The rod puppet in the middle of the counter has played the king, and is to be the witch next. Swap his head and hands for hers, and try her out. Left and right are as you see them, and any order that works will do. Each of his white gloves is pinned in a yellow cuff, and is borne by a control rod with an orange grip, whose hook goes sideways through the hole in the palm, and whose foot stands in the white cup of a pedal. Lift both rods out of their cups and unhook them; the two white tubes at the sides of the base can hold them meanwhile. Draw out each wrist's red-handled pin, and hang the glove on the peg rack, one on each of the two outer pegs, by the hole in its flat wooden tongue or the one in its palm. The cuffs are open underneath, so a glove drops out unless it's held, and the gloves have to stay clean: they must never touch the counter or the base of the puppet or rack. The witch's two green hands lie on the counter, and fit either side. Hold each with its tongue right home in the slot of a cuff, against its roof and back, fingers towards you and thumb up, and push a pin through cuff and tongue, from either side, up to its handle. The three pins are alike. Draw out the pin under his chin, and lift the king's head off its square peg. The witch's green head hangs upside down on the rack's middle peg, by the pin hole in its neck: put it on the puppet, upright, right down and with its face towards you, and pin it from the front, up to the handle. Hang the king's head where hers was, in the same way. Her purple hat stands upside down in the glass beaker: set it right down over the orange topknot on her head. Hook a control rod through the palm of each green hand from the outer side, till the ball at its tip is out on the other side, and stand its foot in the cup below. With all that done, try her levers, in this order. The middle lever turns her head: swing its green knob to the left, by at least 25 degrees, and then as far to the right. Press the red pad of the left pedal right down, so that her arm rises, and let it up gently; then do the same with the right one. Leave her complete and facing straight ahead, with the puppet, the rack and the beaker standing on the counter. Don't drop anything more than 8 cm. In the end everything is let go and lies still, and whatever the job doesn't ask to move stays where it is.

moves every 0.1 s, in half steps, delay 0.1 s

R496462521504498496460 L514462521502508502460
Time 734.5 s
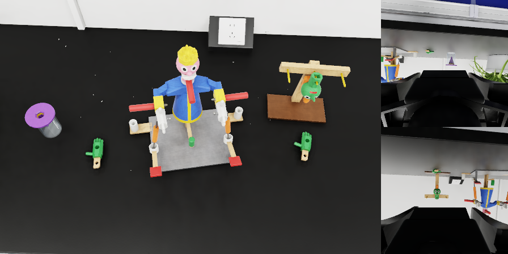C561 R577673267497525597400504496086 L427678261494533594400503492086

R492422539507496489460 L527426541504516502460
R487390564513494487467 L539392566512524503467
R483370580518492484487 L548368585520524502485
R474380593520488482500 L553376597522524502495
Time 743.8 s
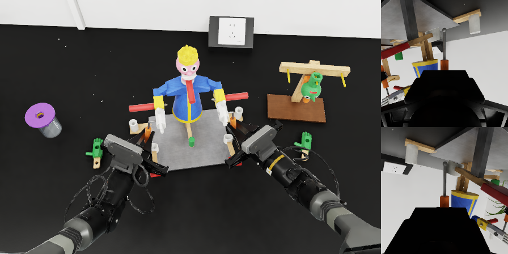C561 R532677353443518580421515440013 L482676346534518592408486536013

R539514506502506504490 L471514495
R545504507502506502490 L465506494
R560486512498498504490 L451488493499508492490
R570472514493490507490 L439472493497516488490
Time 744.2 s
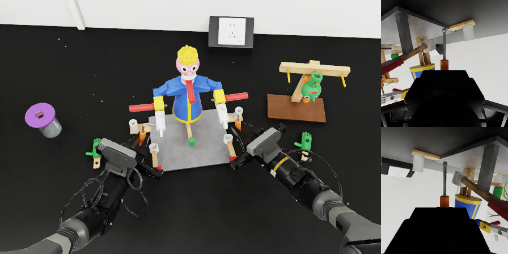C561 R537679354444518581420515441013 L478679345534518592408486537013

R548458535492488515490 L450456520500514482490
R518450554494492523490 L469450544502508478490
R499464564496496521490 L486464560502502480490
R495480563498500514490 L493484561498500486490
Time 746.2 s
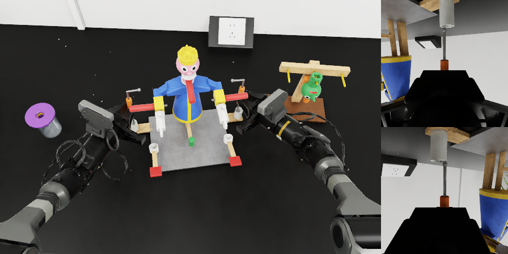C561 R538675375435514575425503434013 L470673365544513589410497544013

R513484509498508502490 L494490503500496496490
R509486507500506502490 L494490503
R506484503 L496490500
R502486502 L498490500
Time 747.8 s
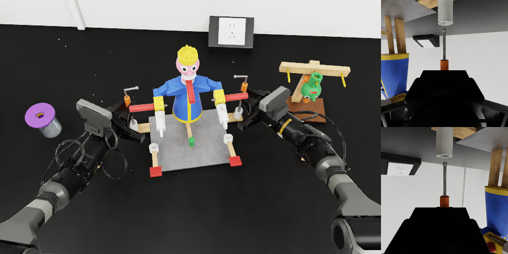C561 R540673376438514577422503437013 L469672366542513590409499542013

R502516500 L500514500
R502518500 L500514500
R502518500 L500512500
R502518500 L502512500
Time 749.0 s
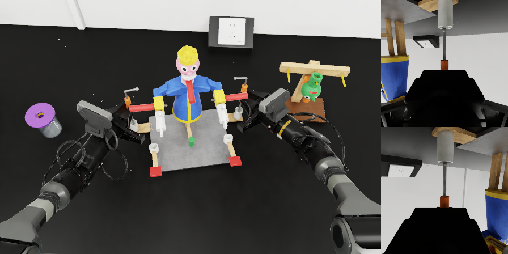C561 R540675376439514578422503438013 L469674366542512590410499543013

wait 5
R498502500 L502504498
R498504500500498500490 L506506497
R498512500 L506516497
R498522500 L506524499
R498524502 L506528499
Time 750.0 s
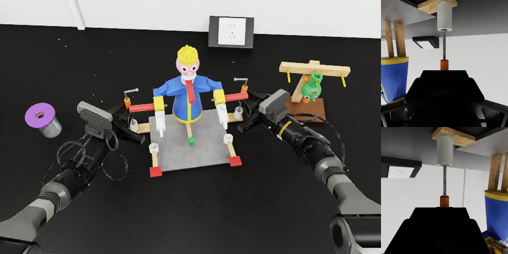C561 R540677376438514577422502437013 L469676366542513590409499542013

R500522502 L508526497
R500522502 L508520497
R496516500502500496490 L510514499500500504490
R492512501501500492490 L512514501501500508490
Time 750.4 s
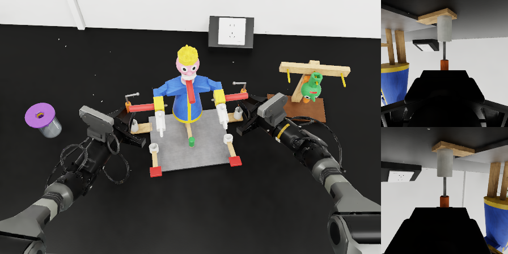C561 R540680376438514577422503437013 L469679366541513590409499542013

R488512499501500490490 L514514500499500510490
R488514499501500490490 L516512500499502510490
R490514499501500490490 L512508501499502506490
R490510499499500494490 L510504501
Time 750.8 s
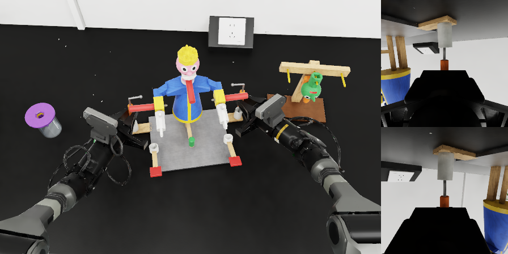C561 R539681376438515577423506437013 L470682366541514590409494542013

R492508501 L508500501
R492508501 L508500501
R494506501 L508500501
R492504501 L508500501
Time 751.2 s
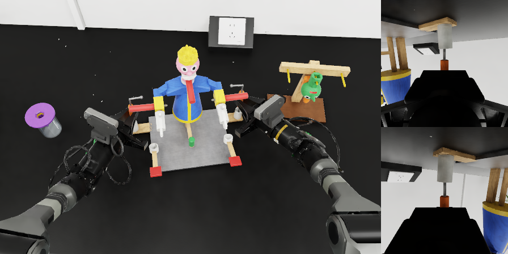C561 R539682376439516577423507437013 L470682366541514590409494542013

R494504501 L506498501
L506498501
L504498500
L504498500
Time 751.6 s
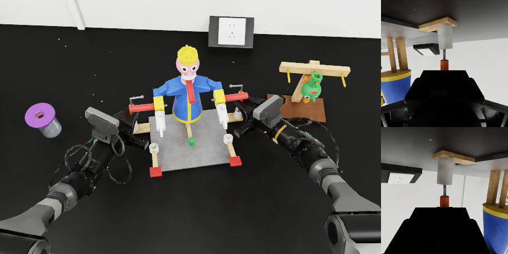C561 R539683376439517578422507437013 L470682366541515590409494542013

hold
L504500500
L504498500
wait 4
R500498500500500500524 L502500498500500500523
R500498500500500500524 L504500498500500500523
R500498500500500500518 L502500500500500500517
L492500501
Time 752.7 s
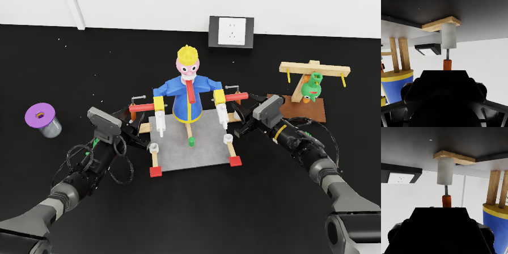C561 R539683377439517578422507437035 L472682366542515589410494543033

L486500504
L488500503
L488500503
R516496484 L480498482
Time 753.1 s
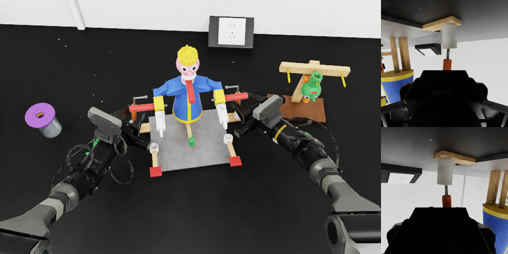C561 R539683377439517577422507437036 L472682366542515590410494543034

R535494468 L472496461
R543492453 L470494445
R553488448 L471488439
R543464451513498494514 L481482438509502511495
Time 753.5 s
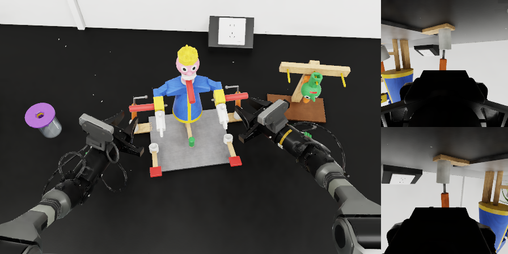C561 R542682372439518577423507437036 L467682360540517590409495542034

R529442453523496487514 L485480437515502523495
R516440460525496487507 L490484449515504525500
R504434463529492485500 L496484460517504528500
R496434464532490482500 L502484466520504534500
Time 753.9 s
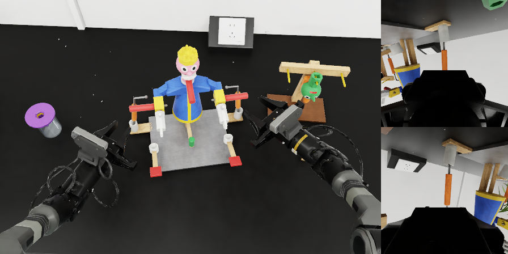C561 R547673365439514578424519437049 L465678351541515590411483543030

R490436465534488478500 L505486469522504540500
R484438464536486476500 L507486473525504542500
R480444464536486476500 L510488477525504542500
R478450466536486476500 L512488479523504542500
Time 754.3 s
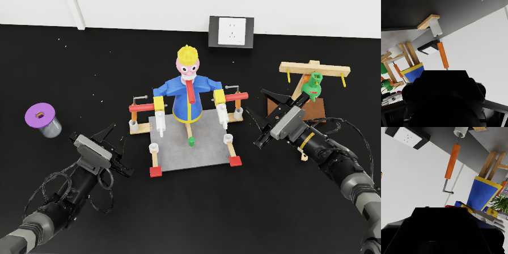C561 R545660361435506576433541439049 L465673347541512591419458542030

R476458466536488476500 L512490481523504542500
R472464467536488476500 L512492483523502542500
R472468467534488478500 L510492483522502540500
R468472467534488478500 L512494485522502540500
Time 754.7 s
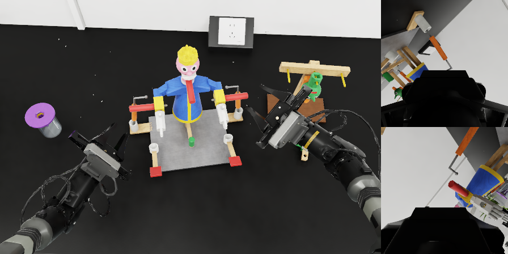C561 R542650356430500571445564446049 L466669344541509591434434536030

R466478467534490478500 L512494485522502540500
R464482470534490478500 L513494487523502542500
R464488470534490478500 L513494487523500542500
R463494472534490480500 L513494489522500540500
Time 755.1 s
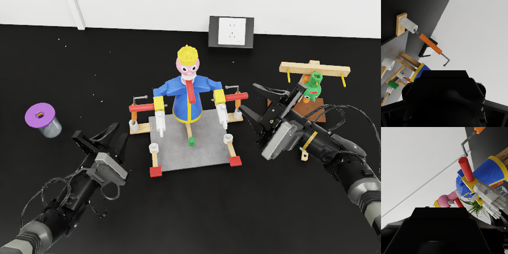C561 R535642350424495565462584462049 L467666343541505591456414525030

R461500472532490480500 L513494491522500540500
R459506472532490480500 L513494493520500540500
R457512473532490480500 L516496496520500540500
R455518473534490480500 L516496502520498540500
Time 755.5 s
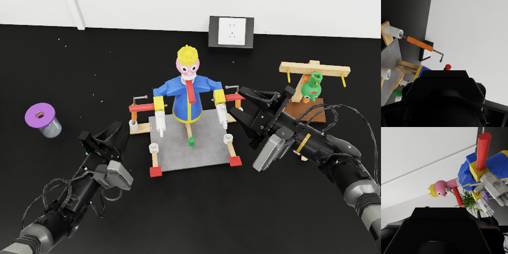C561 R529639345419492558474594477049 L469662342541502591475404514030

R449528471534490482500 L519498510518498536500
R445536472534490482500 L522494518518498532500
R439548473530490485500 L521502524511498523500
R435558477527490487500 L521514528504498514500
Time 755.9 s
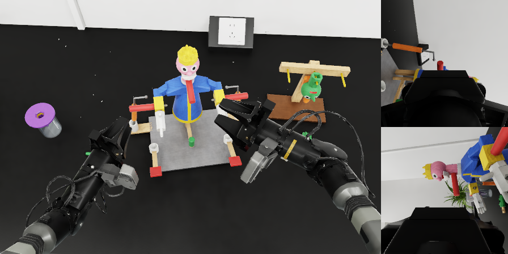C561 R519640339413491549489599499049 L471658343541498591495400500030

R450558485517492492500 L515524525497500508500
R451568493510494495500 L510528517494500505500
R449576498508494497500 L507528509492500501500
R450578500506494499500 L507526505494500501500
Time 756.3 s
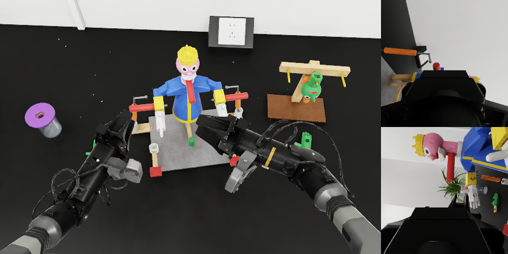C561 R509646335409491541497599514049 L473657346541497591500400497030

R464564500 L506526503494500501500
R469554507 L506524503494500501500
R471546511495498507500 L506524503494500499500
R478542517495500507500 L504520502
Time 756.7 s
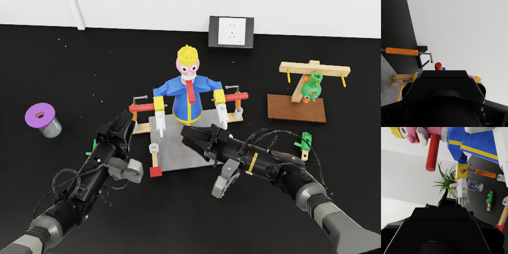C561 R502655334407492537498598518049 L473659347541498591500400498030

R480536516495500507500 L502512502
R483528514497500506500 L500504500
R489522511497500506500
R491518513495500507500
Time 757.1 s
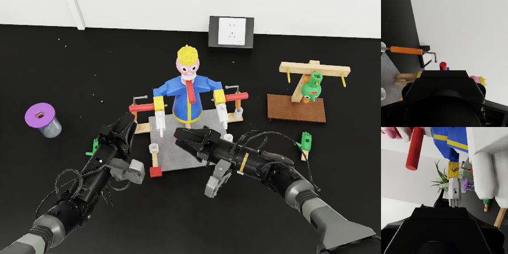C561 R498659335407491536498598518049 L474661347541500591500400499030

R492516515495502509500
R492516515493502509500
R492516517493502509500
R494514515493500509500
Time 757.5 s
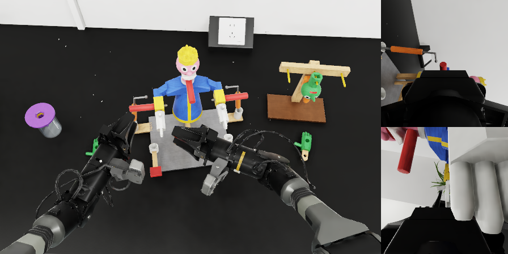C561 R497661337407490537497598518049 L474661347541500591500400500030

R497512510495500509500
R499510506493502507500
R500508504495502507500
R502508504495502507500
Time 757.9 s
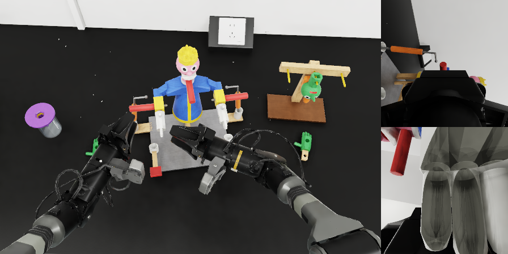C561 R496662338407490536496598518049 L474661347541500591500400500030

R502508504495500507500
R502508502494500505500
R502506500
hold
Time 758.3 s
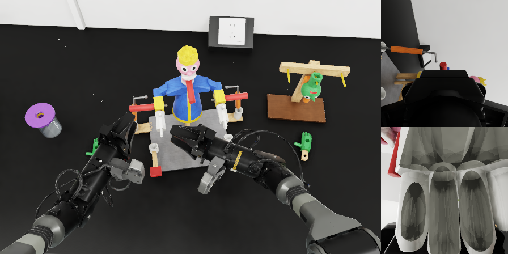C561 R496662338408488537494599516049 L474661347541500591500400500030

hold
hold
hold
hold
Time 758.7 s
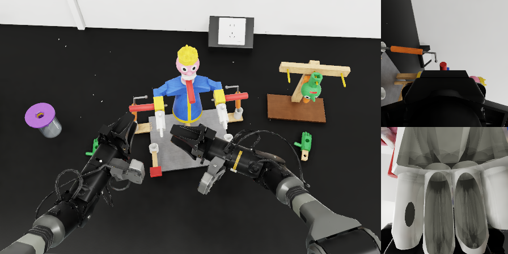C561 R496662338408488537493599515049 L474661347541500591500400500030

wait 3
R487500506 L504500514
R475500511 L509500525
R477498509 L509498523
R475494511 L511500523
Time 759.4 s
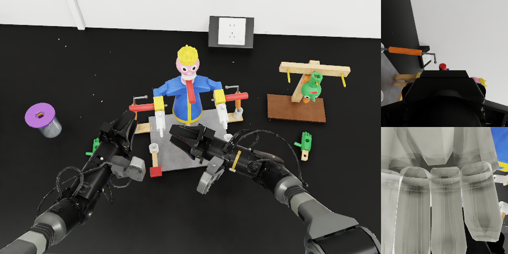C561 R495663339408488537492599514049 L474660349541500591500400500030

R475494513 L511502523
R476494517 L511500525
R484496516 L508500517
R485496514 L508498515
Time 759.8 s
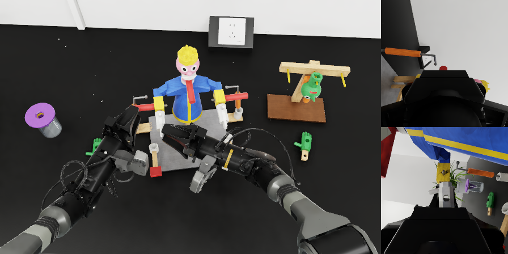C561 R491663339407488536492599514049 L476661352541500591500400500030

R483494514 L508496517
R481492514 L508496519
R481492514 L508496519
R483492514 L506496515
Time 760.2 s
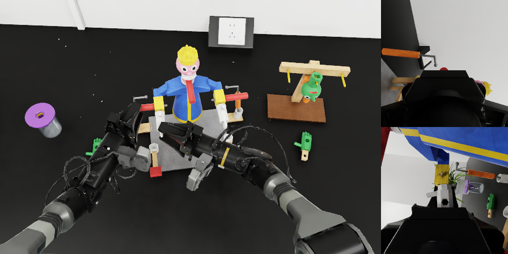C561 R489663341408488536492599514049 L477661354541500591500400500030

R489492511 L505496510
R493492509 L503494506
R497492508 L500494504
R497492508 L500494504
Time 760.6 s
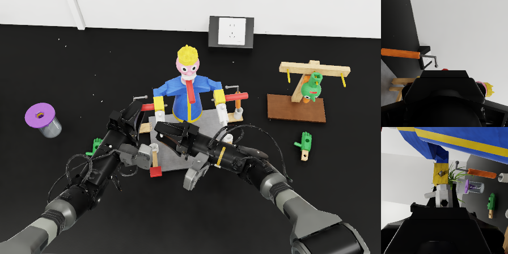C561 R487663341407488536493599514049 L478661355541501591500400500030

R497492508 L500492504
R497492508 L500494504
R499494506 L500496502
R500496504
R500496502
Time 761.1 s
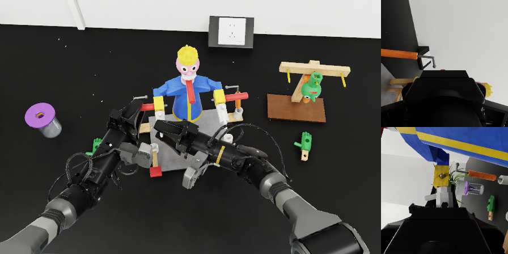C561 R487663342408489537493599514049 L478661356541500591500400500030

R500496500
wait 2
R502496502
R504494502
R504496502502500500460 L500500500500500502469
R504498502500500500460 L500500500500500502469
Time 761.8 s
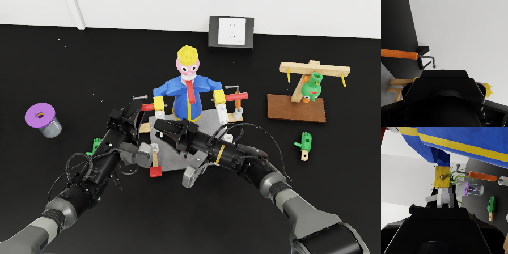C561 R487663342408488537494599515042 L478661356541500591500400500023

R504498502500500500466 L500500500500500500484
R504498502502500500476 L500500500500500500487
R504498502502500500476 L500500500500500500487
R504498502502500500476 L500500500500500500487
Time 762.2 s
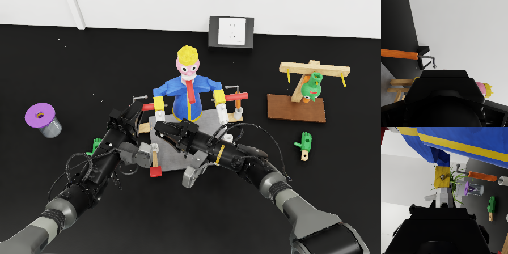C561 R487662342408488537493599515025 L478661356541500591500400500013

R504498502 L490500499
R504498502 L480500498
L480500498
L479500496
L475500495
L473502495
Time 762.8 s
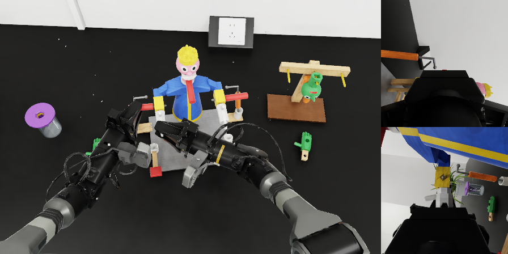C561 R487662342408488537494599515025 L476661356542500591500400500013

L473502493
L473500493
L473500493500498502490
L479500494
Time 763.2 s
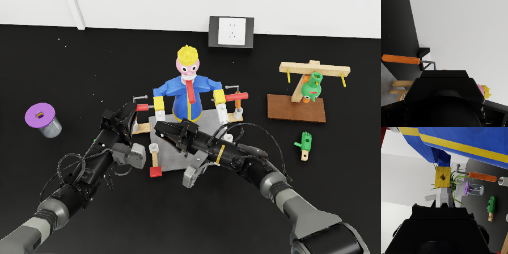C561 R487662342408489537494599515025 L474661355541500591500400500013

L485500496
L489500495
L489500495
L491500495
L491500495
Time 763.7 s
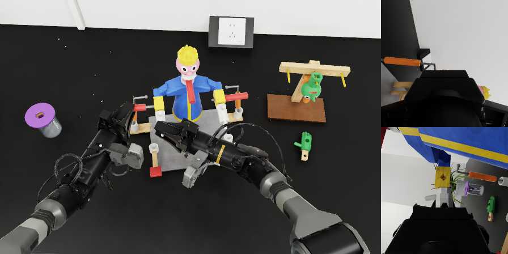C561 R487662342408489537494599515025 L472661355541501591500400500013

L494500497
hold
hold
hold
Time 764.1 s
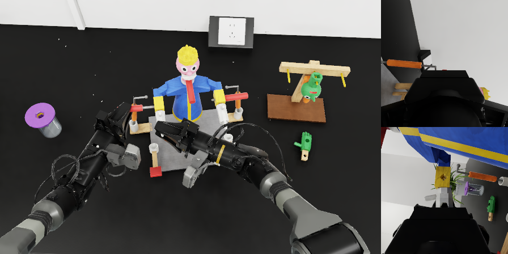C561 R487662342408489537494599515025 L471661355540501591501400501013

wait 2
R500508498
R497516494
R499524492
R499532490
R499538490
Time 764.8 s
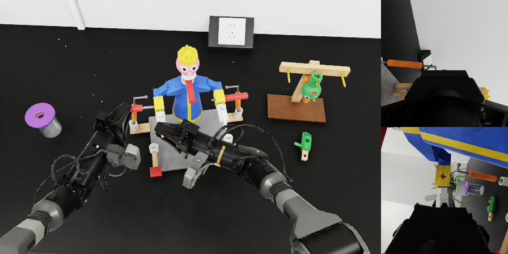C561 R487663341408487536493598518025 L471661355540501591501400501013

R499544490
R501546470492502499490
R504546447492502499490
R511510451492504501490 L508498501
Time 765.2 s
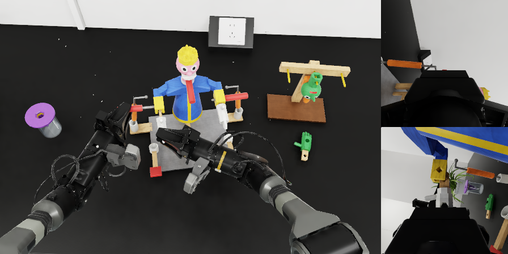C561 R488667337408487537493598517025 L471661355540501591501400501013

R516466464496506504490 L512498501
R515428470501506510490 L518498500
R508446477503502508490 L518498500
R509452487497504508490 L520500502
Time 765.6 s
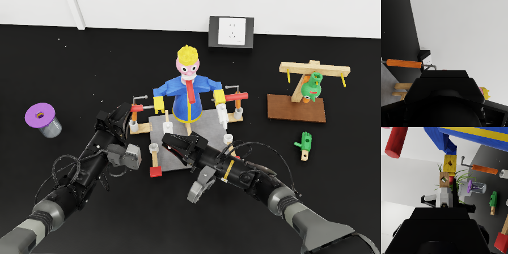C561 R492659334410484541490598518025 L471661355540500592500400500013

R513454493493506509490 L523500504
R517444494489508513490 L527500503502502500490
R511464495491506509490 L519502504
R514466502487508511490 L521506504
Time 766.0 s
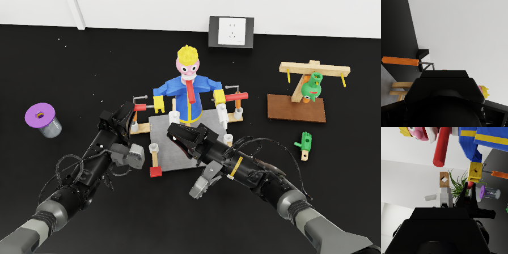C561 R496645334414476546483597520025 L473660355540500592500400499013

R521464508485510512490 L523504504
R528456513483512514490 L525502503
R517472510487508509490 L521502504
R521474512485508512490 L517504504
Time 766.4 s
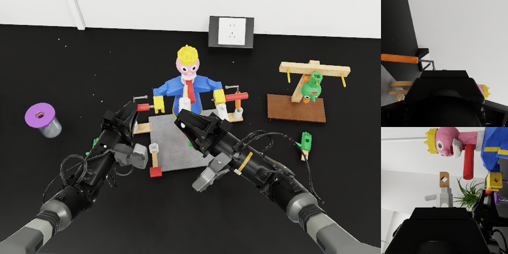C561 R501637336420471552477596518025 L475660355540499592500400499013

R526472517483510514490 L514504502
R537462522482514516490 L512506503
R524480515485510512490 L510506503
R526482519483510512490 L510504503
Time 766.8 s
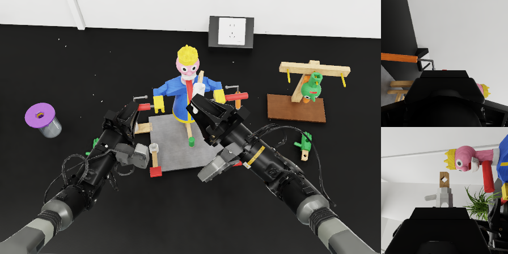C561 R508628339427467560470594516025 L475660355540499592500400499013

R533478523481510514490 L508504501
R543472527480514516490 L504504502
R528482521485508512490 L502504502
R531482523487510513490
